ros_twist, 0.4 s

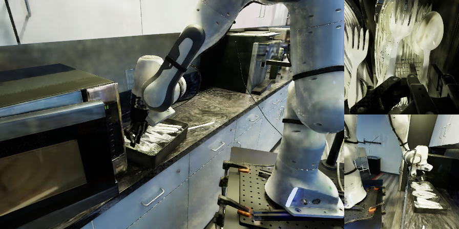R 565 -14 74, 23 3 -97, 23 97 8, 25. Camera 224 615 513, 26 -87 -41, -96 -28 -1

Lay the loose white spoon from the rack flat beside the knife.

twist: {linear: {x: 0.001, y: 0.002, z: -0.029}, angular: {x: 0.00, y: 0.00, z: 0.00}}
gripper: {position: 0.026}
